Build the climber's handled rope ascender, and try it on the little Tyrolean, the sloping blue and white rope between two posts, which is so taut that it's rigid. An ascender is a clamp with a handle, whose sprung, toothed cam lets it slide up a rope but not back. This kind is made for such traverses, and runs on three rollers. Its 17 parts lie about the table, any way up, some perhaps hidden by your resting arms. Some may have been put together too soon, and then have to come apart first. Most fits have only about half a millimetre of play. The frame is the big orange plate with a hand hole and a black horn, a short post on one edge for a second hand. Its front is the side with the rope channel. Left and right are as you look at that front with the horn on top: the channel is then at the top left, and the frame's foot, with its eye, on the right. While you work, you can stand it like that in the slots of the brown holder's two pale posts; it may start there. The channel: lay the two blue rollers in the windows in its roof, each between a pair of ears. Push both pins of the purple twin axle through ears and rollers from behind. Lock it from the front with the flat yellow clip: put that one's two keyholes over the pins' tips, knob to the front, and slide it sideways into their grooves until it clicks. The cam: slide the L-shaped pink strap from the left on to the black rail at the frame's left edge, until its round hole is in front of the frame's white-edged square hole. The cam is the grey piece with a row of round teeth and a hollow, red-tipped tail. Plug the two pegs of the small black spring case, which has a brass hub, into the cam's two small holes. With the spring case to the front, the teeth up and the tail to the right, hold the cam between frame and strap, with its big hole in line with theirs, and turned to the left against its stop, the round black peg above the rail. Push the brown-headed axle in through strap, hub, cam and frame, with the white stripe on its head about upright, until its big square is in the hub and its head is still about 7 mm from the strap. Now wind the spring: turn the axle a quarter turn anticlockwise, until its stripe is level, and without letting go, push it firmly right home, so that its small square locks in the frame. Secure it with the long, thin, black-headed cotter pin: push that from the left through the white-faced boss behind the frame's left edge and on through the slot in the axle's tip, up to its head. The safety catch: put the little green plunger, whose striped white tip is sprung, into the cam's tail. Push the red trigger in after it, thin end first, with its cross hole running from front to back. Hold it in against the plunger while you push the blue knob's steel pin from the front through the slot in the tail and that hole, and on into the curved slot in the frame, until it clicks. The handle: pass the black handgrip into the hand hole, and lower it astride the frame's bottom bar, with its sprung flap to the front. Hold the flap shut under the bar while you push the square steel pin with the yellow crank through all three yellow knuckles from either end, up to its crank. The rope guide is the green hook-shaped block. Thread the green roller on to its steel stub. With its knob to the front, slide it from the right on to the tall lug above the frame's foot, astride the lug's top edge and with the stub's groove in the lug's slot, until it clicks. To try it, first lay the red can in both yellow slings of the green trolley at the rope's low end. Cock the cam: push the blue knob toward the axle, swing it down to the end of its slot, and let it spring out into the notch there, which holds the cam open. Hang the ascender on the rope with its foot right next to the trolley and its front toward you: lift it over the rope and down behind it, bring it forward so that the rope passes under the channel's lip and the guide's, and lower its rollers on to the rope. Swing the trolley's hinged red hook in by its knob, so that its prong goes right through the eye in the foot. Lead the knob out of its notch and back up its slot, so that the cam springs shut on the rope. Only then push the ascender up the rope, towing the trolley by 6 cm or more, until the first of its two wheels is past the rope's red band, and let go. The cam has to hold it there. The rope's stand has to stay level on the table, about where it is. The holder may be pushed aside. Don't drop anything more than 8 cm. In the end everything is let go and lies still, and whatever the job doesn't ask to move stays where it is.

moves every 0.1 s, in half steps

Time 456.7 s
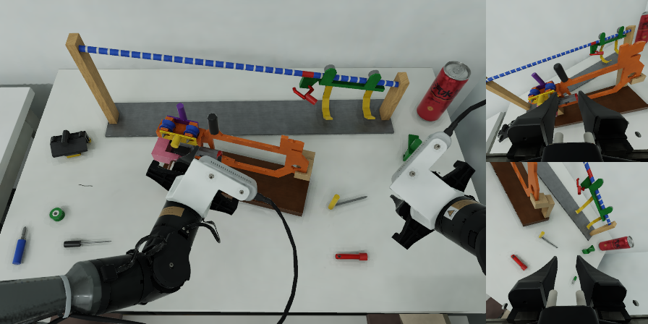C560 R562634313490574566563454562030 L479630330513532594587542473034

L402548482508470562500
L420548481503480557500
L433548485500486552500
L457548500500494538500
